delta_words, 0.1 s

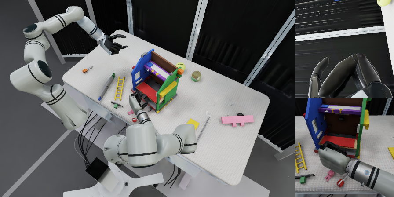R -18 914 615, 53 51 68, -80 5 59, 17, tips -15 99 106, -32 116 132, -29 87 77, -41 86 60, -60 81 54. L -131 741 883, 89 -7 44, 1 99 14, 69, tips 22 82 125, 43 139 142, 36 84 80, 48 85 63, 64 81 53. Camera 976, 0 83 55, 100 0 0

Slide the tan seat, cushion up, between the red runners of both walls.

R right 3 away 3 tipaway 0 close 17t500500500m500500500 L right 0 tipaway 0 open 6i500500500l500500500
